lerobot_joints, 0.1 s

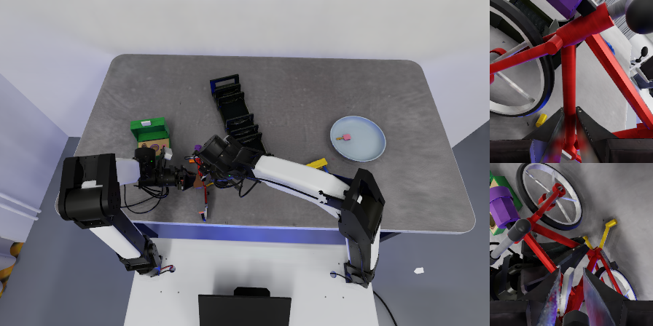R joints 62 112 91 -34 -1 89, 249 143 127, 26 50 -83, -41 -72 -56, 17. L joints 9 99 36 -19 71 39, 264 173 63, 17 -93 -33, -68 -36 64, 9. Camera -87 15 852, 46 2 -89, 3 -100 -1
{"right_j1.pos": 61.9, "right_j2.pos": 112.2, "right_j3.pos": 91.5, "right_j4.pos": -34.4, "right_j5.pos": -0.6, "right_j6.pos": 89.4, "right_grip.pos": 20, "left_j1.pos": 8.8, "left_j2.pos": 98.5, "left_j3.pos": 36.5, "left_j4.pos": -18.8, "left_j5.pos": 70.7, "left_j6.pos": 39.1, "left_grip.pos": 11}

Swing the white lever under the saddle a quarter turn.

{"right_j1.pos": 65.2, "right_j2.pos": 107.9, "right_j3.pos": 83.3, "right_j4.pos": -27.8, "right_j5.pos": 7.8, "right_j6.pos": 107.0, "right_grip.pos": 19, "left_j1.pos": 8.8, "left_j2.pos": 98.5, "left_j3.pos": 36.5, "left_j4.pos": -18.8, "left_j5.pos": 70.7, "left_j6.pos": 39.1, "left_grip.pos": 0}
